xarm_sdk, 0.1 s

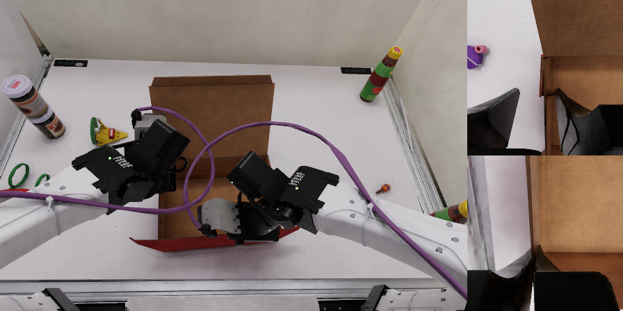R 165 -60 80, -5 39 -92, 100 9 -1, 2. L 287 155 112, 62 12 -77, 9 -99 -9, 46. Camera -1 5 702, 51 -4 -86, -2 -100 4
right.set_servo_cartesian([164.6, -60.1, 80.2, -179.3, -23.0, 95.1])
right.set_gripper_position(23)
left.set_servo_cartesian([286.7, 154.6, 112.1, -173.3, -38.8, 0.7])
left.set_gripper_position(438)

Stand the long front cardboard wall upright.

right.set_servo_cartesian([162.4, -65.0, 74.5, -179.1, -21.8, 95.1])
right.set_gripper_position(0)
left.set_servo_cartesian([295.3, 142.3, 149.7, -179.8, -44.0, 5.5])
left.set_gripper_position(442)
